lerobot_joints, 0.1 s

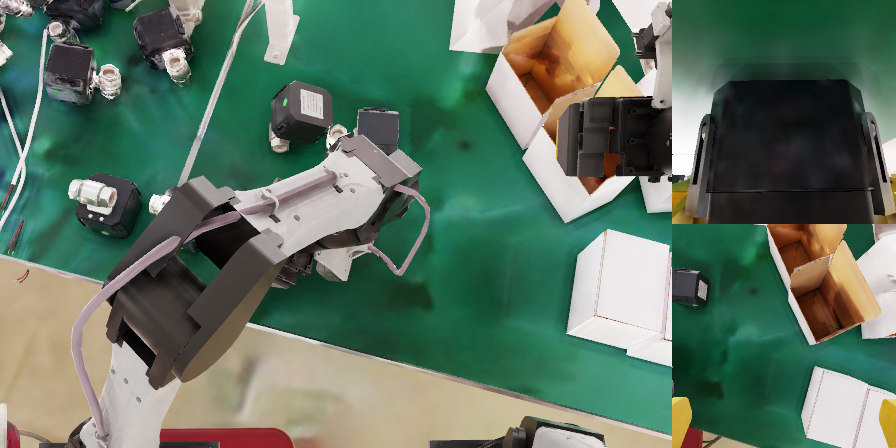R joints -13 77 99 -83 -5 -12, 279 -276 329, 50 -1 -87, 1 -100 2, 94. L joints -45 122 83 -73 -33 53, 286 79 50, 17 62 -77, -97 25 -1, 66. Camera -11 4 864, 36 -2 -93, -1 -100 2
{"right_j1.pos": -12.7, "right_j2.pos": 76.8, "right_j3.pos": 99.1, "right_j4.pos": -83.0, "right_j5.pos": -5.2, "right_j6.pos": -11.9, "right_grip.pos": 100, "left_j1.pos": -44.9, "left_j2.pos": 122.3, "left_j3.pos": 83.1, "left_j4.pos": -73.0, "left_j5.pos": -33.5, "left_j6.pos": 53.2, "left_grip.pos": 71}

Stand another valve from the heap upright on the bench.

{"right_j1.pos": -12.7, "right_j2.pos": 76.8, "right_j3.pos": 99.1, "right_j4.pos": -83.0, "right_j5.pos": -5.2, "right_j6.pos": -11.9, "right_grip.pos": 100, "left_j1.pos": -44.5, "left_j2.pos": 122.8, "left_j3.pos": 83.1, "left_j4.pos": -72.2, "left_j5.pos": -32.8, "left_j6.pos": 53.9, "left_grip.pos": 53}
